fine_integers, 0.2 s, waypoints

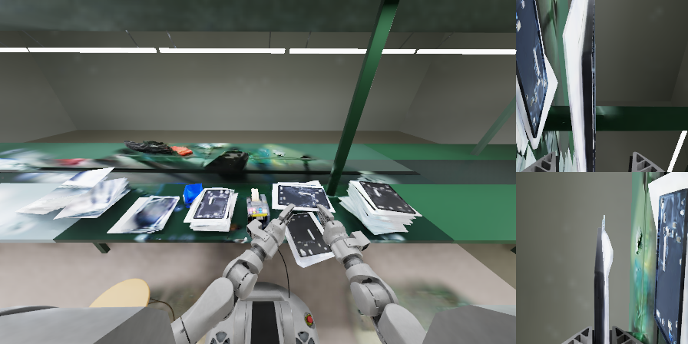R 384 -263 188, 100 8 -1, 0 -1 -100, 9. L 360 -128 194, 79 -61 0, 0 0 100, 44. Base. Camera -119 25 672, 87 0 -50, 0 -100 0
38413,-26308,18842,-12536,11534,-11572,876,36036,-12752,19437,14519,7088,7102,4376,0,0,0

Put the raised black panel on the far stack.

40391,-27026,18835,-12415,11580,-11464,0,34921,-11472,19514,14548,7127,7081,4386,-7,2,-1
